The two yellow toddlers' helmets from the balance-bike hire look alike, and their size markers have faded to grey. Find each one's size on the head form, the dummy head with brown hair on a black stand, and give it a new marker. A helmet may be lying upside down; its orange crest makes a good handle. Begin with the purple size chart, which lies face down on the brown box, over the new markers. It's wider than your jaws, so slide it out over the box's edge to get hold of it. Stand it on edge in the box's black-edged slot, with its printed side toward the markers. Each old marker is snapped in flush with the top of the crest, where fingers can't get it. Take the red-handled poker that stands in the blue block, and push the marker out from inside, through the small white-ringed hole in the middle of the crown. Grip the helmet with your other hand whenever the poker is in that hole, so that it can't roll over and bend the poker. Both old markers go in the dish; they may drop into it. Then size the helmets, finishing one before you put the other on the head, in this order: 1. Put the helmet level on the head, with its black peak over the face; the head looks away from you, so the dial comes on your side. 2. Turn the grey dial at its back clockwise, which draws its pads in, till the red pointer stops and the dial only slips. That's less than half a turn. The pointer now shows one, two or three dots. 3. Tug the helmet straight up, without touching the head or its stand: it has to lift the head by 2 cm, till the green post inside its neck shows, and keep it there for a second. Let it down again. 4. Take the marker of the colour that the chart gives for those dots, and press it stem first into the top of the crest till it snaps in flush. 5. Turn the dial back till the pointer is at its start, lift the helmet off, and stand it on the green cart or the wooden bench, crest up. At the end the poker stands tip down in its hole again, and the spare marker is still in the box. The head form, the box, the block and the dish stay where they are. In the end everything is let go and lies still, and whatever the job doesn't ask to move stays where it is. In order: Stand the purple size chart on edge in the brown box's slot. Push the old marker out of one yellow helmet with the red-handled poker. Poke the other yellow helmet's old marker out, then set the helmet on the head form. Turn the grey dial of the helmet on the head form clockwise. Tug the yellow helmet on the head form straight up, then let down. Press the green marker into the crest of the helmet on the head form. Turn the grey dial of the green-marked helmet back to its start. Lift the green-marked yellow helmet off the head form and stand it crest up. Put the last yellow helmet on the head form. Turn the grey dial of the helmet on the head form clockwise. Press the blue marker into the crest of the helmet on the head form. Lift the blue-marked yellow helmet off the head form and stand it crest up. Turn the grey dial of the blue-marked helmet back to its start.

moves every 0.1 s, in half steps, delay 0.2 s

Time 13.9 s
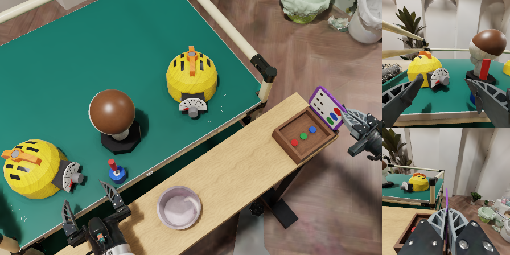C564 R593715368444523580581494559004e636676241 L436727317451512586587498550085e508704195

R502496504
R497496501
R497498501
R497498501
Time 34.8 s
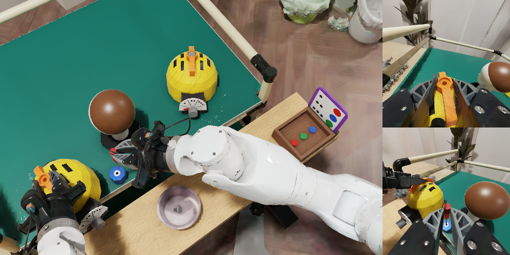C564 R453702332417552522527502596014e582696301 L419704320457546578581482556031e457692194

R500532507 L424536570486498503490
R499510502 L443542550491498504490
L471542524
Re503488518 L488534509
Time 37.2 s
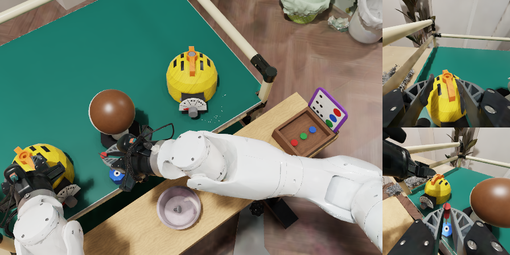C564 R449708332419554523527500596014e579690308 L406709328451552570580495559044e452690207

hold
hold
R506504499
R509508496
R513510494
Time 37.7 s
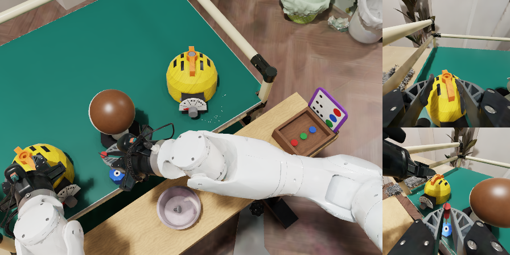C564 R449708333419554524528500596014e580690309 L406709328452552570580495559044e452690207

R511512493e518492509
R510510495e518490513
R504508498
R499508497
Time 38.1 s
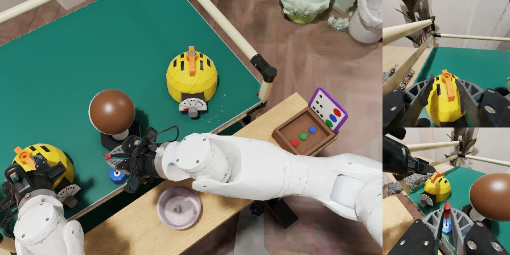C564 R451710332419554523528500596014e582690309 L406709328452552570580495559044e452690207

R500506500
hold
R501506498
R499510497
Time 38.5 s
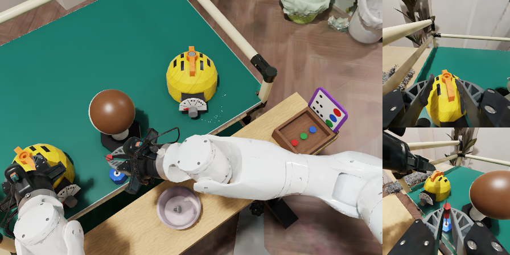C564 R451711332419554524528500596014e583689310 L406709328452552570580495559044e452690207

R499514497
R499514497e506492509
R499514497e506492509
R502512501
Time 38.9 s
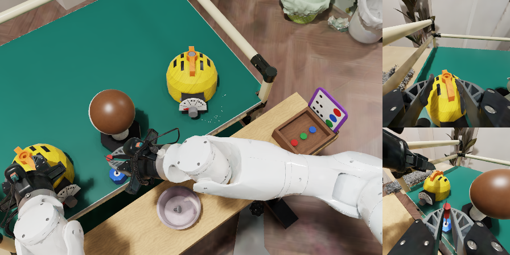C564 R451712332419554524528500596014e583689310 L406709328452552570580495559044e452690207

R500508500
hold
hold
hold
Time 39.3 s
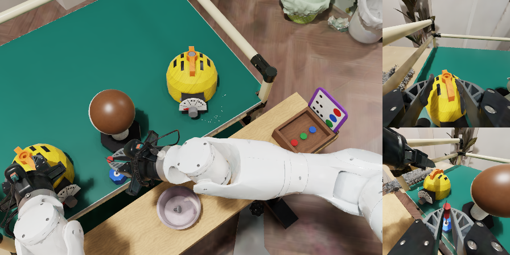C564 R451714332419554524528500596014e583688311 L406709328452552570580495559044e452690207

hold
R501510498
R500520500
R501528498
R503530499
R501518498500500500519
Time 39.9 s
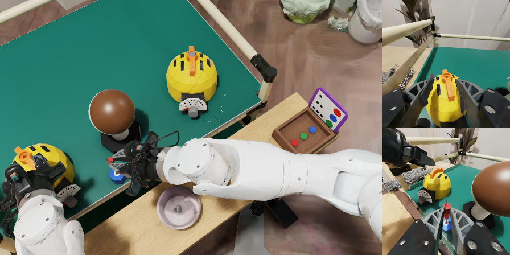C564 R451716332419554524528500596014e583688311 L406709328452552570580495559044e452690207

R501508498500500500519
R501502498500500500515
hold
hold
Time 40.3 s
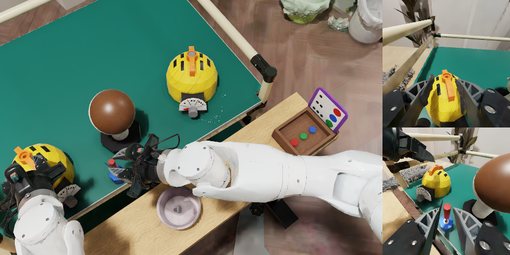C564 R451719332419553524528499596031e584689311 L406709328452552570580495559044e452690207

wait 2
R520482494 L549504497499514502500
R540464489 L597508492498528503500
R551458508499508502500 L621514488496536502495
R552464525499516502500 L619514487496536502495
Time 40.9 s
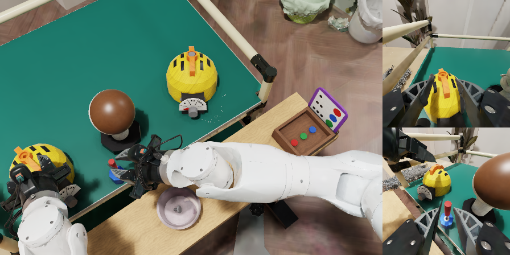C564 R455716331419554524528499596032e587689310 L415709328458552575586496551044e452690203

R558478559499530502500 L619512487495534504494
R561486585501540503500 L619514487495534504500
R565494601499546502506 L608512489496532502500
R564496605499548502506 L592512489497528501500
